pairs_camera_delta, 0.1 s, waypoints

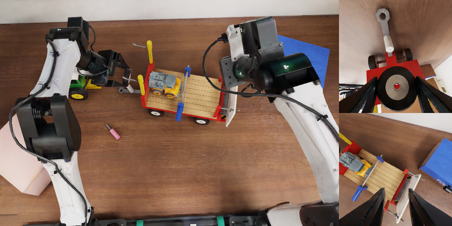R 153 -117 717, -19 -21 96, 95 -29 13, 35. L -142 -112 877, 61 24 75, 20 -97 14, 55. Camera 898, 0 -36 -93

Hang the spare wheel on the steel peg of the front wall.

R: position x=+0 y=+0 z=+0 rotation rx=+0.0 ry=+0.1 rz=+0.1 grip=+1 | L: position x=+2 y=+1 z=+2 rotation rx=-0.6 ry=+1.0 rz=+0.1 grip=-6
